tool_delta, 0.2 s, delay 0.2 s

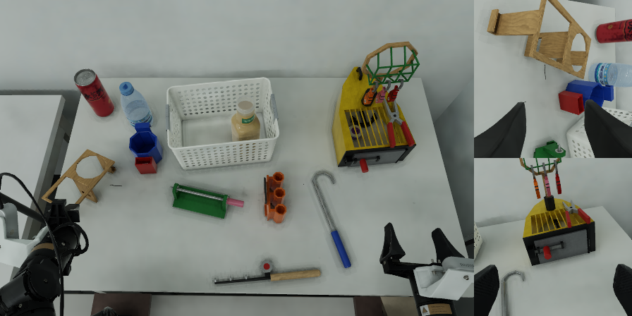R 314 680 172, 4 20 98, 98 17 -7, 88. L -341 681 205, -16 71 69, 11 -68 72, 44. Camera 854, -2 90 44, 100 3 0

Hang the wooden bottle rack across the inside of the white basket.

L505508508513490462490
